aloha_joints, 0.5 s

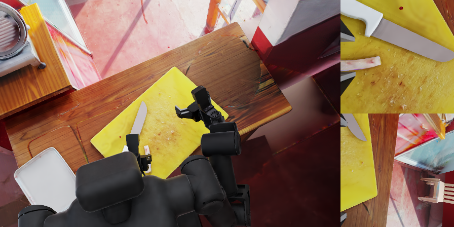R joints 22 -13 -26 -152 -1 70 42, 364 -311 236, 79 26 -56, 32 -95 0, 107. L joints 10 2 -40 -124 66 67 79, 222 -75 83, 38 -19 -90, -25 -96 10, 45. Camera -57 -114 1370, 32 -10 -94, -30 -96 0
[0.182, 0.041, -0.703, -2.158, 1.154, 1.167, 1.378, 0.42, 0.381, -0.228, -0.456, -2.658, -0.022, 1.215, 0.731, 1.00]

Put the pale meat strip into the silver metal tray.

[0.128, 0.058, -0.782, -2.080, 1.174, 1.075, 1.394, 0.41, 0.381, -0.228, -0.456, -2.658, -0.022, 1.215, 0.731, 1.00]
